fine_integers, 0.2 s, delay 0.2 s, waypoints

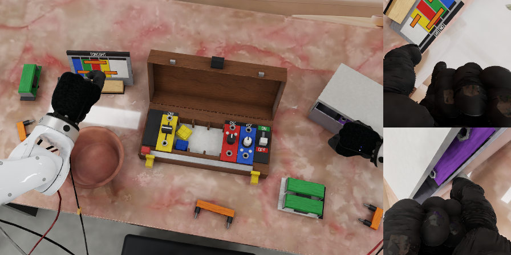R 480 -369 42, 22 -12 -97, -46 -89 1, 0, tips 25 -140 188, 14 -151 188, 8 -122 129, 21 -120 123, 31 -118 111. L 466 280 185, 55 -3 -84, 84 -4 55, 33, tips -10 120 190, -10 168 192, -1 122 126, 9 123 120, 18 125 101. Camera 85 -24 957, 38 6 -93, 15 -99 0
48006,-36904,4154,29694,-7199,3694,0,2530,-13970,18826,1388,-15128,18794,825,-12166,12939,2129,-12026,12323,3148,-11772,11102,46634,27962,18544,19326,18384,5455,3319,-1029,11989,18956,-1038,16834,19243,-88,12201,12562,876,12304,11984,1780,12484,10051

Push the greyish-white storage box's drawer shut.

50351,-37904,4574,29646,-7349,3878,0,2483,-14012,18822,1379,-15161,18819,824,-12166,12939,2120,-12027,12310,3147,-11772,11101,46663,27987,18498,19364,18393,5413,3550,-917,12056,18928,-1014,16795,19227,-89,12201,12560,876,12305,11983,1777,12485,10047
